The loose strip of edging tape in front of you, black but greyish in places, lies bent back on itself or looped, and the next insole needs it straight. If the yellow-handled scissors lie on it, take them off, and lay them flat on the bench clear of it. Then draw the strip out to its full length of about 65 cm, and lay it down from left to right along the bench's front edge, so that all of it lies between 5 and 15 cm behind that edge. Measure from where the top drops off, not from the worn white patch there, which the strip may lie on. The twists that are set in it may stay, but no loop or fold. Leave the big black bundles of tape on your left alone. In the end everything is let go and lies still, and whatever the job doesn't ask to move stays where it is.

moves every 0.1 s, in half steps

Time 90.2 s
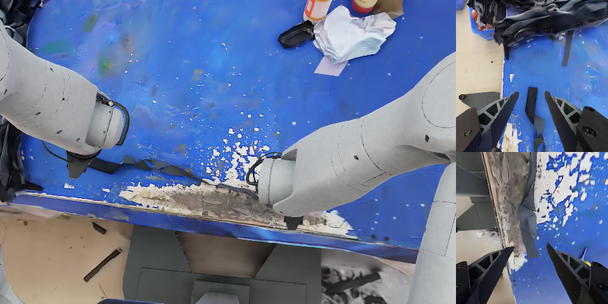C571 R541714288524597508517488598066e560579282 L411706313459591506515500599053e434568292

R483510506496500500500e475504507
R478516504494498501500e469508509
R479518506
R481518506496500500500
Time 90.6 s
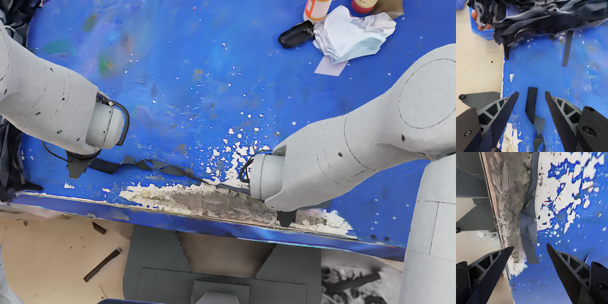C571 R537716289523597506516490598066e556580284 L411706313459591506515500599053e434568292

R478516504494500503500
R481514508
R481512506498498502500
R480512504496498500500
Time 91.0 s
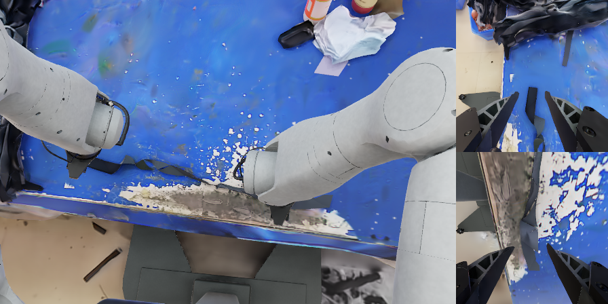C571 R534719290522597502516494599066e553583285 L411706313459591506515500599053e434568292

R485510506
R488508503498500502500
R488508501
R488508503498500500500e480504502
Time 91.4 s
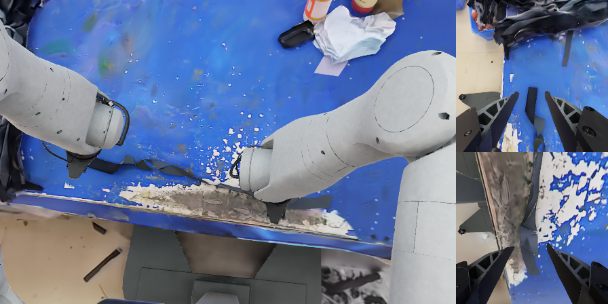C571 R531721290522598500516496599066e552585285 L411706313459591506515500599053e434568292

R486508503e478502502
R492506505498498500500
R494506501
R494506503
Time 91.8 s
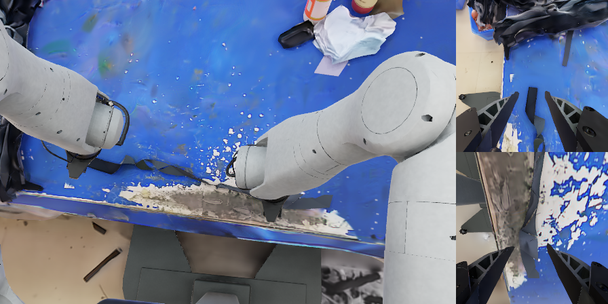C571 R530722291521598499515497599066e549585285 L411706313459591506515500599053e434568292

R492508501
R492506501498500500500
R490506501
R490506505
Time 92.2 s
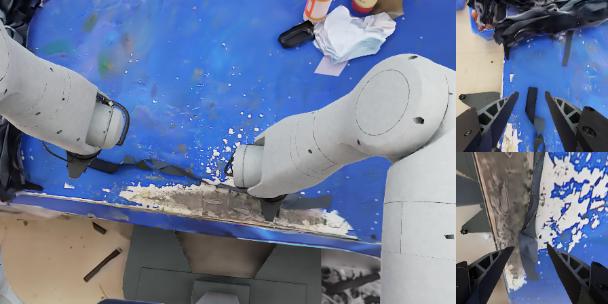C571 R529723291522598499516498599066e548586286 L411706313459591506515500599053e434568292

R490506501498500502500
R490504501
R490506503
R488506501498498500500
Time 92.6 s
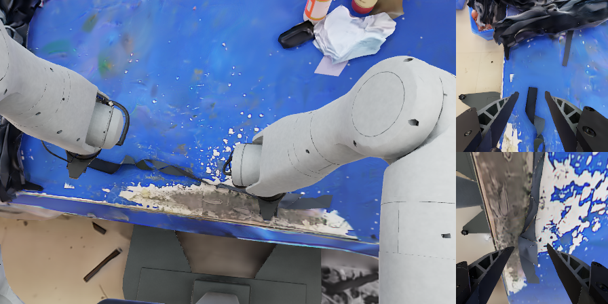C571 R528724292521598497516499599066e547587286 L411706313459591506515500599053e434568292

R490504501
R494502503
R496502500
R496502500
hold
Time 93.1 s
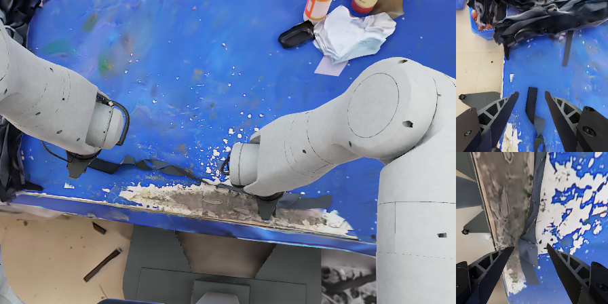C571 R527725292521598497515500599066e546588286 L411706313459591506515500599053e434568292

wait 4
R500502500
R498506500
R498508500
R500508500
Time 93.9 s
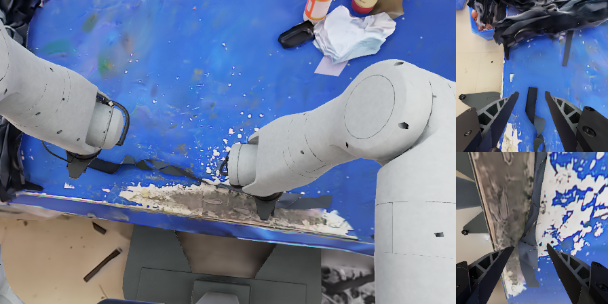C571 R526726292521598497515500599066e546589286 L411706313459591506515500599053e434568292

R500508500
R500506500
R502508500
R502508500
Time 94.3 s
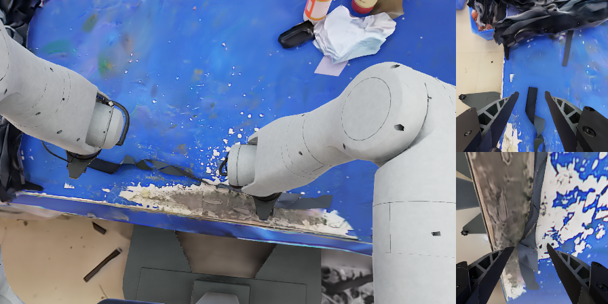C571 R526727292521598497515500599066e545590286 L411706313459591506515500599053e434568292

R504508500
R504506500
R504506500
R502508500
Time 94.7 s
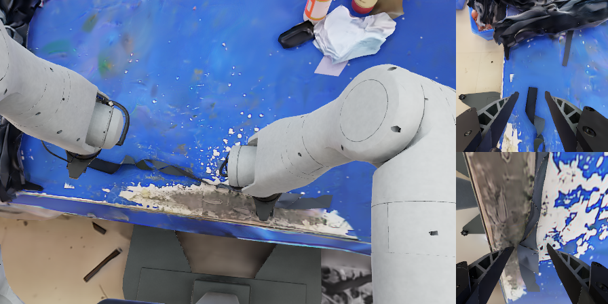C571 R526728292521598497515500599066e545591286 L411706313459591506515500599053e434568292

R502508500
R500500500
hold
R500498500
hold
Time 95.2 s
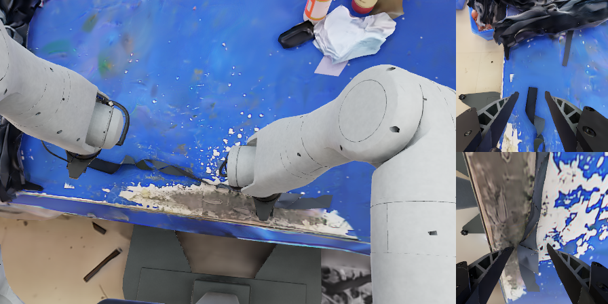C571 R526728292521598497515500599066e545591286 L411706313459591506515500599053e434568292

hold
R501498506
R503498512
R504498516
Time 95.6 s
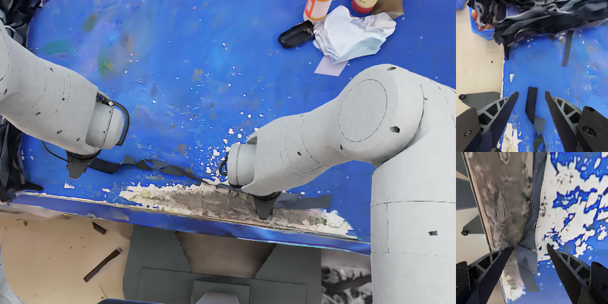C571 R526728292521598497515500599066e545591286 L411706313459591506515500599053e434568292

R505500514
R503500510
R503500508
R503500510
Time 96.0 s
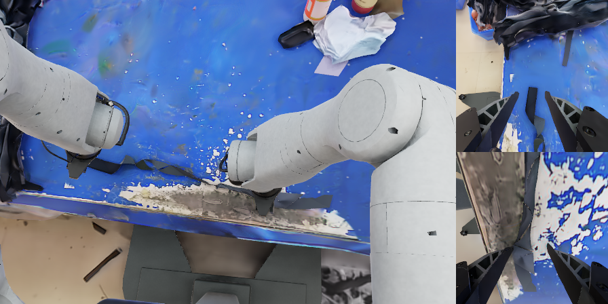C571 R526728294521598497515500599066e545591286 L411706313459591506515500599053e434568292

R505500510
R505500510
R505500510
R505500510
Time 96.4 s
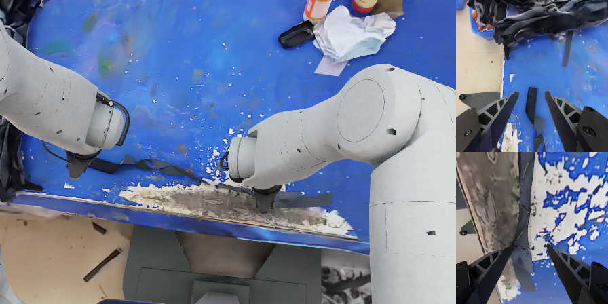C571 R526728296521598497515500599066e545591286 L411706313459591506515500599053e434568292

R505500508
R503500508
R503500508
R505500510
